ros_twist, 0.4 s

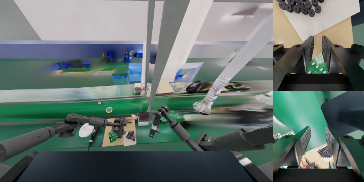R 312 -145 190, 0 0 -100, -92 39 0, 29. L 341 153 34, -2 0 -100, -96 28 2, 16. Base. Camera 57 0 956, 73 -1 -68, 0 -100 1

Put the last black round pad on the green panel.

right_twist: {linear: {x: 0.000, y: 0.000, z: 0.000}, angular: {x: 0.00, y: 0.00, z: 0.00}}
right_gripper: {position: 0.030}
left_twist: {linear: {x: 0.030, y: -0.099, z: -0.012}, angular: {x: -0.03, y: -0.02, z: -0.22}}
left_gripper: {position: 0.018}
cmd_vel: {linear: {x: 0.000, y: 0.000}, angular: {z: 0.000}}
